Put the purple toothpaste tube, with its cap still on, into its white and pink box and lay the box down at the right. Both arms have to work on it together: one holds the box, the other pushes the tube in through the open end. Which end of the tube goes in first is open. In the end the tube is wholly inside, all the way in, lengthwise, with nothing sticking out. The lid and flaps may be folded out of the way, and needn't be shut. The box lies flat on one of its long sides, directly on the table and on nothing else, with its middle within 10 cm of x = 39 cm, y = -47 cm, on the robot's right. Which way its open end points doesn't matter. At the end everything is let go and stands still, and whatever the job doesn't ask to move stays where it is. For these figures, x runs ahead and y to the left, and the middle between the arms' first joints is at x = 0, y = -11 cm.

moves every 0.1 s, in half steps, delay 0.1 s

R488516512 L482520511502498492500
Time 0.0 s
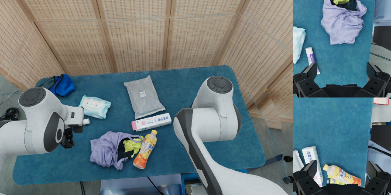C560 R551696325499600501509501400085e560611207 L423695317499600503509503400085e434611197

R475534526500496500500 L464540525501498483500
R467544533 L454552534504498478500
R469542534500496500500 L458548534503498479500
R472534531 L463542532503498479500
R471536530500496500500 L462542531503498479500
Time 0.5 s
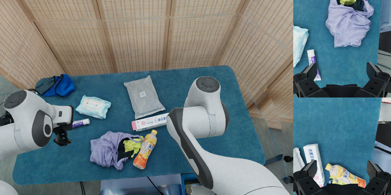C560 R545704331500600501512501401085e559608216 L414704322514599505512503401085e431608207

R472540533498496499500 L459546536503498479500
R471538535500496500500 L460544534503498479500
R472536533500496500500 L459542532503498479500
R470536532500496500494 L458544534503498479495
R470538532500496500494 L460544534503498479495
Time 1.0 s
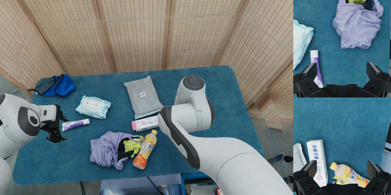C560 R538714339500600501516501401084e557604230 L404716329532595507515503401084e424604226

R469538534 L460544534502498481500
R471540530499496502500 L460544534503498479500
R470538532 L460542534503496479500
R470536532500496500500 L458544534503496479500
R470538532 L459544532503498479500
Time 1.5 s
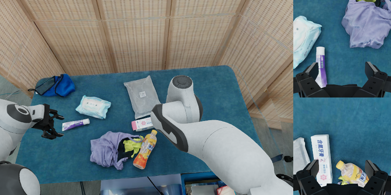C560 R530724346499600500519501402079e554603245 L393728337548587511518502402080e420606249

R470538532500496500500 L458544534506498478500
R473538534500496500500 L456542533505498480500
R473538534498496499500 L458544534503498479500
R472538531499496497500 L460542534503498479500
R473536529501496498500 L459540532502498481500
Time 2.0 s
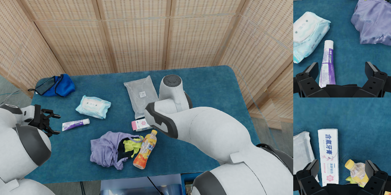C560 R523734354500600500522500403079e551605259 L383739345562577514521501402080e415616273

R484522521 L473524521501500487500
R488516516500498500494 L481516518502500490495
R488514516500498500494 L484516517502498490495
R486520516 L480524515502498490500
R490518513 L483520514502500492500
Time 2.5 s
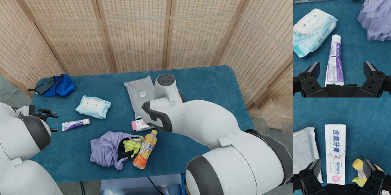C560 R518740359500600500524500403073e549608267 L376746349570569516523500403074e407626284

R493512510501498498500 L487512514
R491508509 L491510511500500496500
R491510509 L490512507501498494500
R493510510 L490510507501498494500
R494508508 L490510508
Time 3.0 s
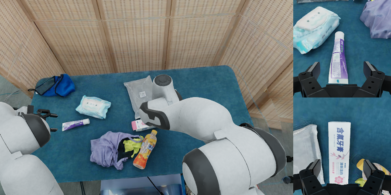C560 R516742361500600500525500403073e548609271 L373749351573566517523500403074e403631287

R494508508 L493508510502500496500
R496506505 L497506507
R498502504 L497502501
hold
hold
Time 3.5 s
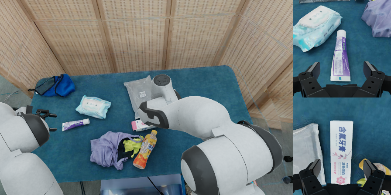C560 R515744362500600500525500403073e547610273 L372751352574564518524500403074e401634289

hold
hold
R501530503 L511524505500502500500
R501562503 L522548510
R501566503 L521552512500504500500
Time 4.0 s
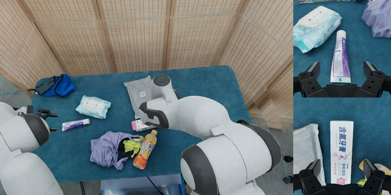C560 R515747362500600500525500403073e547611275 L373753353575564517523500403074e401634289

R501556503 L516546509
R499540502 L507532508
R499544502 L508536506
R500534504 L506528505
R500522504 L502518505
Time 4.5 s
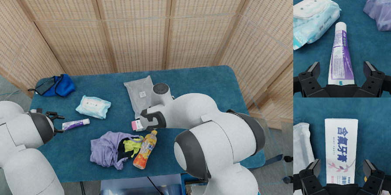C560 R515761362500600500525500403073e545616284 L378764354575564516521499402074e401640293

R499518502 L499514502
R500526500 L502518501
R501522503 L501518503
R503514503 L500512504
R499512502 L498510504
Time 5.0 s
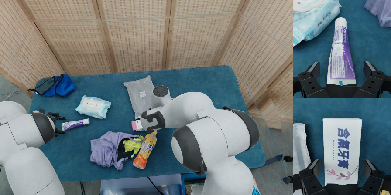C560 R515766362500600500525500403073e544619288 L378767355575564516521500402074e400642295

R500516500 L501512503
R499518502 L501512503
R501510503500500500460 L499508502500500500460
R501504503500500500460 L497506501500500500460
R502500501500500500460 L497504501500500500460
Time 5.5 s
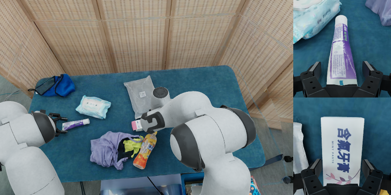C560 R515768362500600500525500403065e543621290 L379769355575564516521500402066e400643295

R502500501500500500460 L500504500500500500460
R502502501500500500460 L499502502500500500460
R502502501500500500460 L499502502500500500460
R502502501500500500460 L499502502500500500460
L500502500500500500460
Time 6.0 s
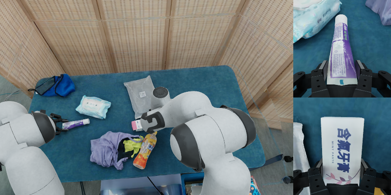C560 R515768362500600500525500403055e543620290 L379769355575564516521499402047e400642295

R502476501 L500454500
R500450500 L500408500
R499432497 L509378495499502502490
R498434490 L518390489
R499454484498502504490 L544434485498506504490
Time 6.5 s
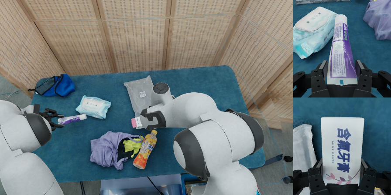C560 R515759363501600501525500403055e545616284 L379751355575565516521500402047e403633289

R499462482498506504490 L556452484500508504490
R499468482 L551466484499506506490
R499470478499506502490 L552470482499506506490
R499472473500508504490 L558476480499508506490
R499470469499508506490 L568478481499508506490
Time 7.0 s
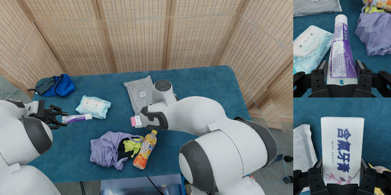C560 R516750359498600500521500402055e547611276 L392740352573567511514501401047e411622280

R498480479500506504490 L545486488497504505490
R500482476500506504490 L542484486497506505490
R501480470499510506490 L550480483499508506490
R501472461499512506490 L573474481499508506490
R499478473500508504490 L549484485500504504490
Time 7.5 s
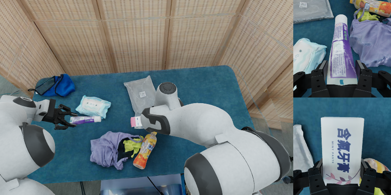C560 R516745352494600500513501401055e548608268 L406735349570571505508500400047e418615272

R499484473498508504490 L540488485500506504490
R498484471499510506490 L547484484499508506490
R501476461499510506490 L575474482498510508490
R500480471500506504490 L551482486499504506490
R499484473500508504490 L540486485500504504490
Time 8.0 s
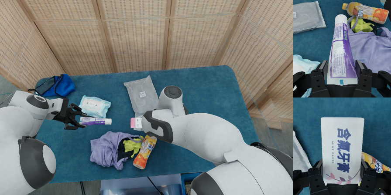C560 R517740345490599500505501400055e550605258 L421730346567574501501500400047e423609262

R499484473500510504490 L546484482500506504490
R501478465500510504490 L567476483499510506490
R499482473500508504490 L548484487499506506490
R497486479500506504490 L530490487500504504490
R498490479500506504490 L527490488501504503490
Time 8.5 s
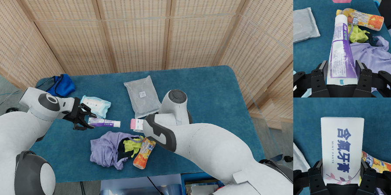C560 R517736339486599501497501400055e552604249 L432727343564577497495499400047e426606254

R499488478498506504490 L536486488498504504490
R499488482 L528490491
R499492488499504502490 L517494492501502503490
R498494490 L514494493
R499494488 L517494492501502503490
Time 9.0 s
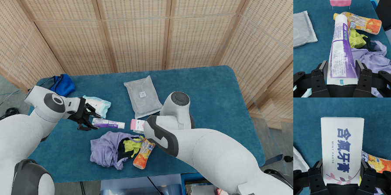C560 R517734336484599501493500400055e553603244 L439724341562578495493499400047e427605250

R498494490501502503490 L516496494
R498494490 L514496493499502502490
R501494489499502502490 L512496492
R499494493 L510496493
R498496495 L504498495
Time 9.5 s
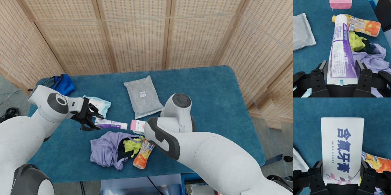C560 R517733334483599501491500400055e553603241 L442723340561579494492499400047e427605249

R497498497
R497498497
R499498497
hold
hold
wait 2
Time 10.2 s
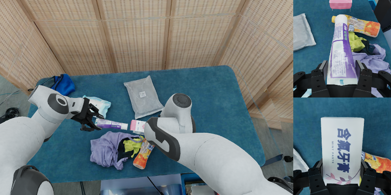C560 R517733334483599501491500400055e554603241 L442723340561579494492499400047e427605248

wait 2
L523504497
L544508496498500499490
L559486496
L555462499
L540440499
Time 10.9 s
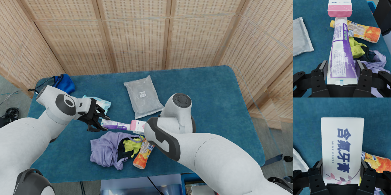C560 R517733334483599501491500400055e554603241 L451722339561579493491498400047e428604246

L529442494
L511478496
L500506500
L496526500
L496524505
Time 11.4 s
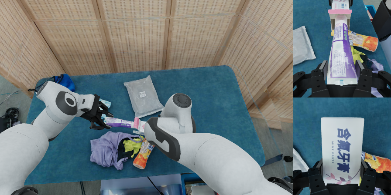C560 R517733334483599501491500400055e554603241 L456715338561579493492498400047e429604240

L498516504
L498514504
L499516502
L497516503
L498512504
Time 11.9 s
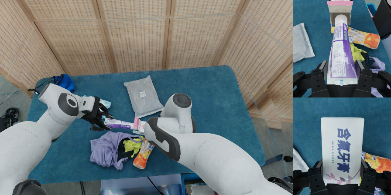C560 R517733334483599501491500400055e554603241 L455719339561579493491498400047e429604243

L498506504
hold
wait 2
L512504503
L522506501
L529508498
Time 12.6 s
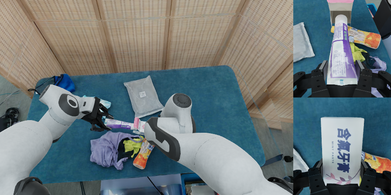C560 R517733334483599501491500400055e554603241 L456720339561579493491498400047e429604244

L529506498
L541508497
L557510496
L571514493
L571514495
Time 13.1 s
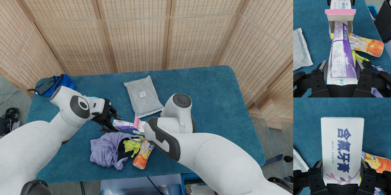C560 R517733334483599501491500400055e554603241 L467722338561579493491498400047e431604245

L540508499
L531508499
L532508497
L535508496
L522506499
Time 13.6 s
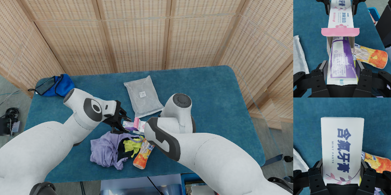C560 R517733334483599501491500400055e554603241 L478725337561579493491498400047e433604246

L502500501498500499529
L499498502498500499529
L497498501498500490529
L493500501499500482522
L469504501498500471513
